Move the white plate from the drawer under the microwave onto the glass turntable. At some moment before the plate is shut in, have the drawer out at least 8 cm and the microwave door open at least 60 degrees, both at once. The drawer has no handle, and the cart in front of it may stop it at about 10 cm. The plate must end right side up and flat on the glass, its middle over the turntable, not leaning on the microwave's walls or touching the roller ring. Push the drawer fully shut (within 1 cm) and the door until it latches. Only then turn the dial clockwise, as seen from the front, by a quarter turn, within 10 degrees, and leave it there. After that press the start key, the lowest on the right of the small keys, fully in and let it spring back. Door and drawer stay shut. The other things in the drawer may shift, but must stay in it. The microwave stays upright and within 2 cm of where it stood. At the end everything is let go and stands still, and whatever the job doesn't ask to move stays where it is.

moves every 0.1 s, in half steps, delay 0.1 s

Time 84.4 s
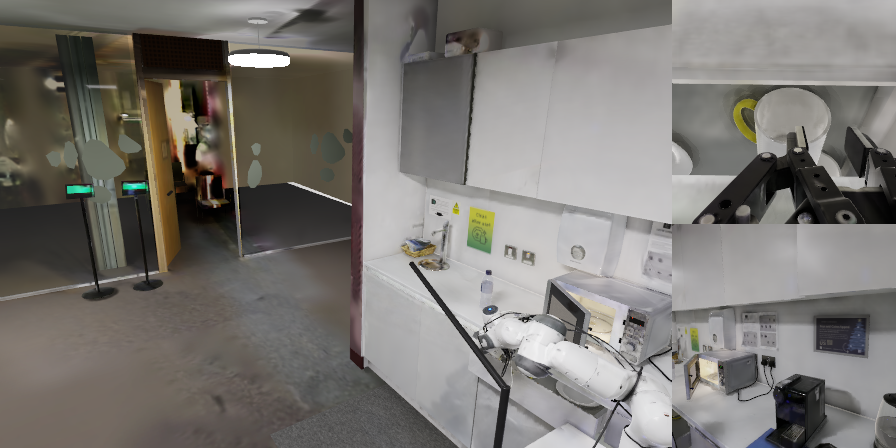C516 R705790670541588524448501585036e671692544

R499498496
R499498496
R499500496
R499500496
R499500496
R498514505503502497500
R499528513505502491500
R499542520508502488500
R502552527509502485500
R509552529509500485500
R514546529508500488500
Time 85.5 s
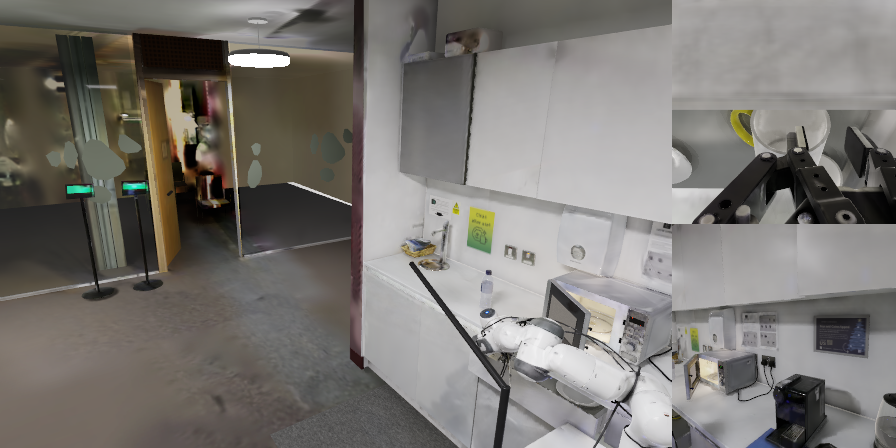C516 R705794671544586525449501586036e670696545

R519538531509498490500
R520532533510498492500
R520528533509498494500
R519526531509498494500
